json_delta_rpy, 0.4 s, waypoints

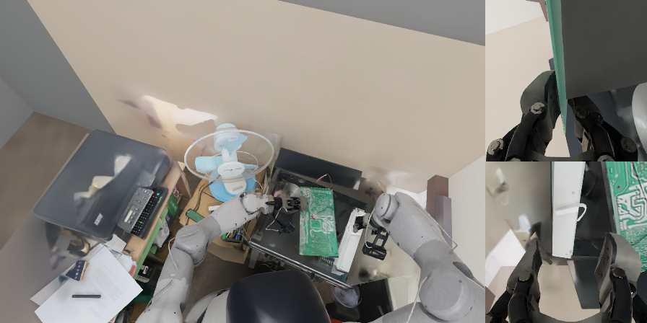R 385 -395 238, 1 1 -100, 26 96 1, 61. L 497 -195 166, 13 -98 -16, 19 18 -96, 6. Camera 66 57 1293, 48 2 -88, 7 -100 2

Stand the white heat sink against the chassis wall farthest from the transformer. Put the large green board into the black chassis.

{"right": {"grip": 0.49}, "left": {"position": {"x": 0.5, "y": -2.2, "z": -12.5}, "rotation": {"roll": 0.0, "pitch": 0.0, "yaw": 0.2}, "grip": 0.00}}
